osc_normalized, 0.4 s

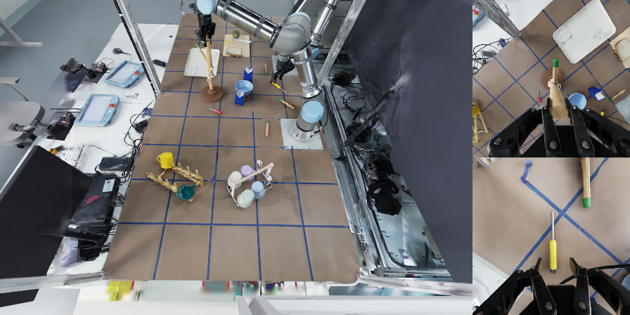R 121 -101 56, 0 0 -100, 77 64 0, 64. L 617 8 382, 0 -1 -100, -63 -77 1, 35. Camera 447 1137 1015, -2 -49 -87, -100 -1 3

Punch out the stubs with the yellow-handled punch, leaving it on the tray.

[-0.017, -0.013, -0.127, 0.004, 0.018, 0.001, -0.03, 0.000, 0.000, 0.000, 0.000, 0.000, 0.000, 1.00]
